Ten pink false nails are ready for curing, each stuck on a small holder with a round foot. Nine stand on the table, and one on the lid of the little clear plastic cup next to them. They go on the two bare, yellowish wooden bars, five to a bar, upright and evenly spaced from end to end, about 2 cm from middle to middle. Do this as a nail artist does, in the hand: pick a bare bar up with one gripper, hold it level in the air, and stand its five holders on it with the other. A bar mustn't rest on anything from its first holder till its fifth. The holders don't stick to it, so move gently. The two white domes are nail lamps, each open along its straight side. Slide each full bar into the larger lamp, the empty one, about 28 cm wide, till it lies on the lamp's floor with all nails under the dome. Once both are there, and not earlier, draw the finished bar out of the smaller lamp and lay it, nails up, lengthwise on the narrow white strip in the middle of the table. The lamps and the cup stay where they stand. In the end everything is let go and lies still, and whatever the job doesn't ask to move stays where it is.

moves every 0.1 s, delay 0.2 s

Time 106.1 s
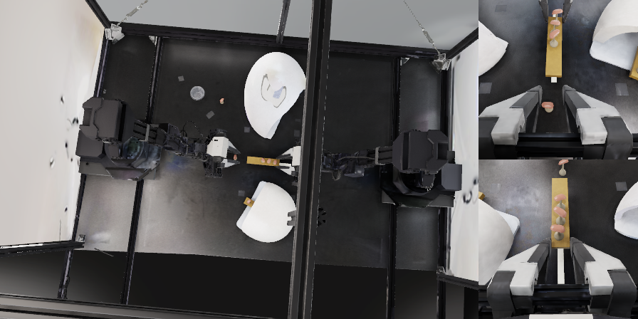C581 R530861304422561511513499599023 L501856309578562493491500400024

L486505506
L486505507
L487505507
L487505507
L489505506
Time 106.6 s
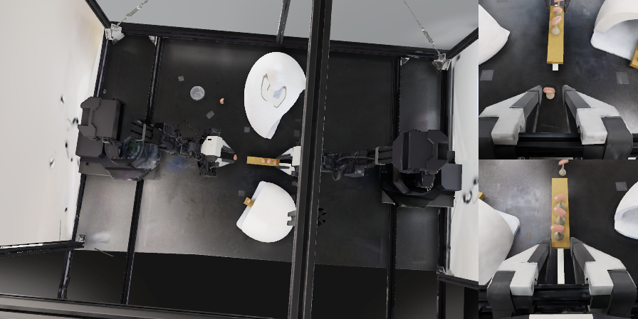C581 R530861304422561511513499599023 L496857310578562494492500400024

L491504505
L493503504
L494503504
L494503504
L494503504
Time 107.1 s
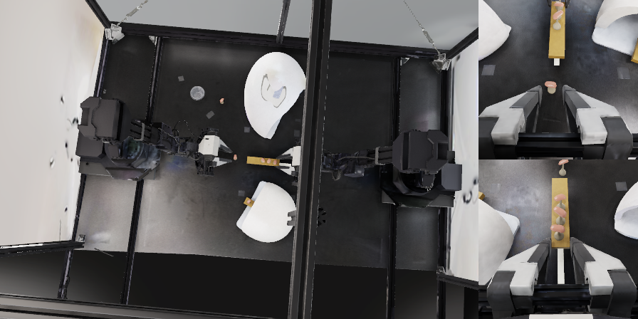C581 R530861304422561511513499599023 L495858310578562494492500400024

L496502504
L498501503
L498501501
hold
hold
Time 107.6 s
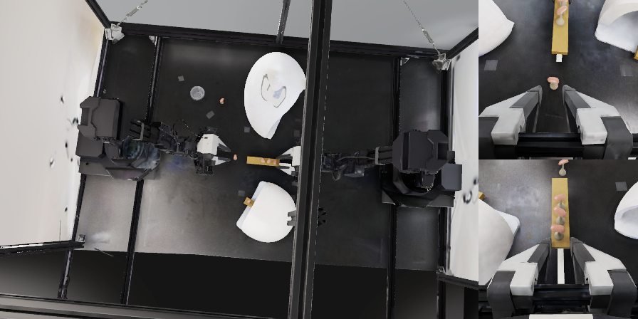C581 R530861304422561511513499599023 L493859311578563495494499400024

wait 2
L506504498
L511507497
L515510497
L518510496
L517508496
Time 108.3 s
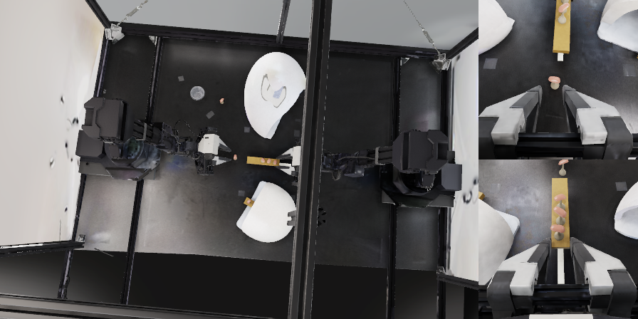C581 R530861304422561511513499599023 L494860312577563495495499400024

L514506496501501499500
L509503496
L506501497
L505500497
L504500497
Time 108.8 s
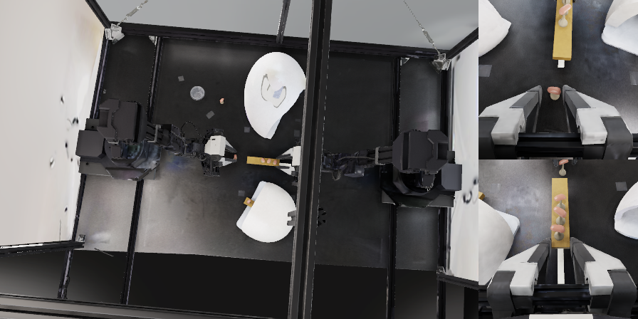C581 R530861304422561511513499599023 L499863311578563496495499400024

L504500497501501499476
L504499498501501499476
L503499497500501499485
L501500499500500500485
L501500499500500500485
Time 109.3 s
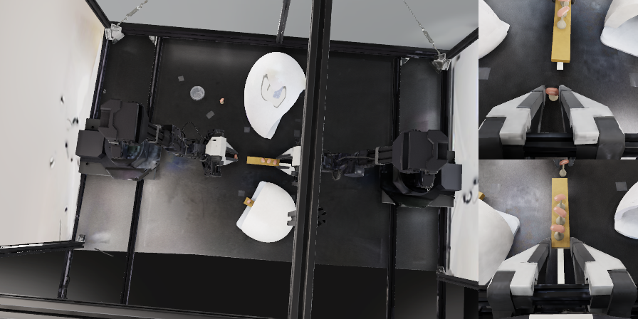C581 R530861304422561511513499599023 L499863311578563496495500400015

L501490499
L500481500
L514472497
L526469494500501499490
L528477494
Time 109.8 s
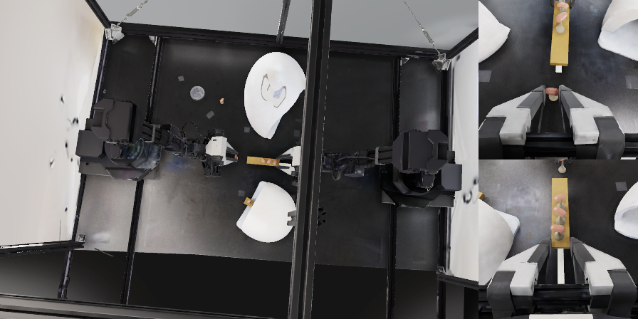C581 R530861304422561511513499599023 L500860310577563496494500400015

L523486495
L518493496
L515496496
L512498497
L511498498
